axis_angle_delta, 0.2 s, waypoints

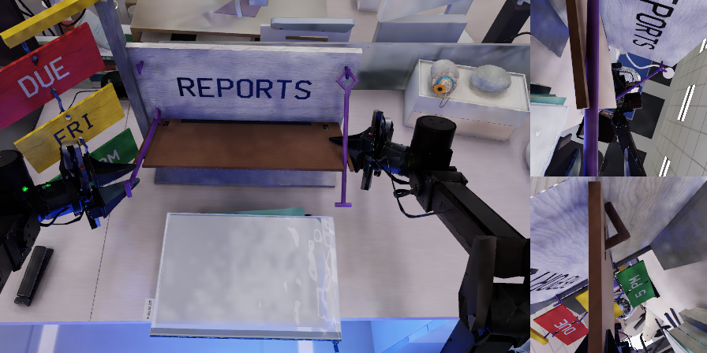R 482 -212 173, 53 81 -24, -46 4 -89, 6. L 400 161 242, 39 -90 -19, 33 -5 94, 28. Camera 6 -6 899, 49 -7 -87, -10 -99 3

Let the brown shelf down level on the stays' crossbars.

right rotation: -0.74 -0.56 0.37 0.1; gripper: 0.0
left position: 0.3 0.2 -0.5; rotation: 0.05 0.45 0.89 1.1; gripper: 0.0
